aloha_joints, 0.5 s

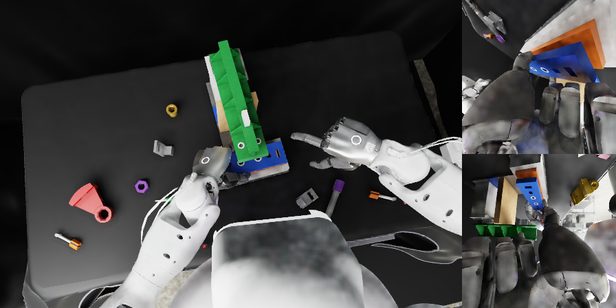R joints 38 -71 30 105 -122 -25 20, 389 -161 211, 28 52 -81, -68 -49 -54, 75, tips -54 -54 198, -51 -143 199, -22 -78 94, -2 -80 88, 17 -86 79. L joints 17 -24 48 97 -129 9 -22, 398 -6 80, 5 -51 -86, 99 13 -2, 59, tips -58 63 192, -59 137 194, -27 82 91, -7 83 86, 12 89 76. Camera 188 52 1101, 23 -3 -97, -13 -99 0
[0.290, -0.420, 0.846, 1.690, -2.244, 0.160, -0.378, 0.63, -0.058, 0.063, 0.192, -0.059, 0.137, 0.194, -0.027, 0.082, 0.091, -0.007, 0.083, 0.086, 0.012, 0.089, 0.076, 0.671, -1.243, 0.521, 1.841, -2.129, -0.431, 0.357, 0.80, -0.054, -0.054, 0.198, -0.051, -0.143, 0.199, -0.022, -0.078, 0.094, -0.002, -0.080, 0.088, 0.017, -0.086, 0.079]

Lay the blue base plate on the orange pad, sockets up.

[0.290, -0.408, 0.854, 1.673, -2.274, 0.156, -0.364, 0.53, -0.058, 0.062, 0.192, -0.059, 0.137, 0.194, -0.027, 0.082, 0.091, -0.007, 0.083, 0.086, 0.012, 0.089, 0.076, 0.671, -1.243, 0.521, 1.841, -2.129, -0.431, 0.357, 0.82, -0.054, -0.055, 0.198, -0.051, -0.142, 0.199, -0.022, -0.078, 0.094, -0.002, -0.080, 0.088, 0.017, -0.086, 0.079]
